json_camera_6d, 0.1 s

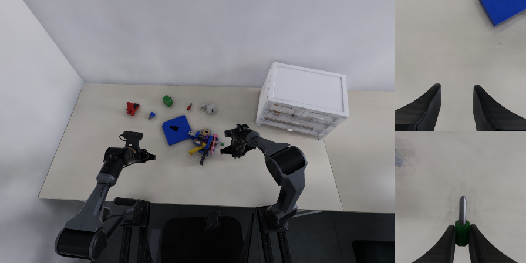R 195 118 1007, 9 51 85, 99 -15 -1, 12. L -243 99 883, 6 9 99, 99 13 -8, 29. Camera 992, -1 -46 -89
{"right": {"position": [0.195, 0.118, 1.007], "rotation": [-0.123, -0.845, 0.520, 0.989, -0.149, -0.010], "gripper": 0.012}, "left": {"position": [-0.243, 0.099, 0.883], "rotation": [0.131, -0.988, 0.081, 0.989, 0.125, -0.076], "gripper": 0.029}}

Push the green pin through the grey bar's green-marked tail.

{"right": {"position": [0.150, 0.119, 1.005], "rotation": [0.023, -0.872, 0.490, 0.998, -0.006, -0.058], "gripper": 0.000}, "left": {"position": [-0.243, 0.099, 0.883], "rotation": [0.132, -0.988, 0.081, 0.989, 0.126, -0.076], "gripper": 0.029}}
